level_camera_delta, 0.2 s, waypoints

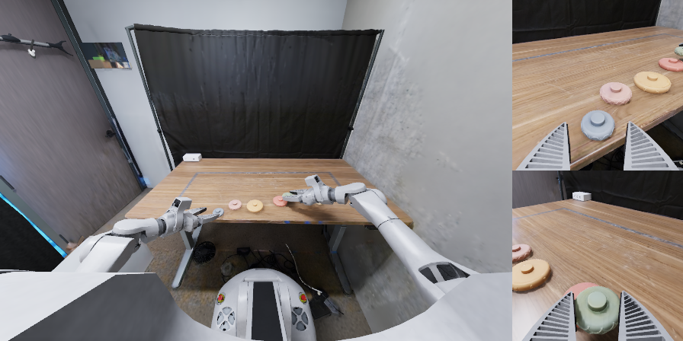R 177 529 648, -61 50 61, 70 0 71, 61. L -229 538 530, 43 50 75, 87 0 -50, 76. Base. Camera 588, 0 49 87, 100 1 0

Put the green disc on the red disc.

R476501502500500500488 L500500500500500500499 B500500500
